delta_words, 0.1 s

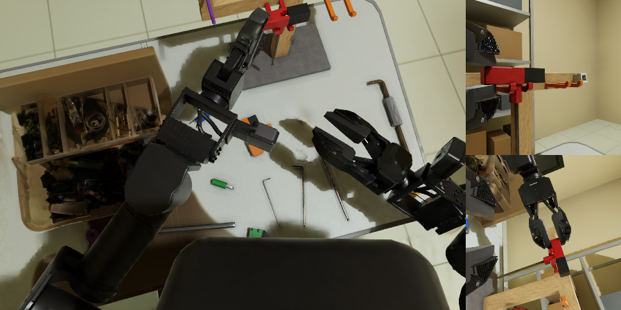R 170 621 207, -78 0 62, 59 33 74, 37. L 50 553 371, 49 0 87, -1 100 0, 24. Camera 780, 0 97 23, 100 0 0

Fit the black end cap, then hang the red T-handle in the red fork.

R tipaway 0 close 1 L left 1 down 2 away 3 tipaway 0 close 24
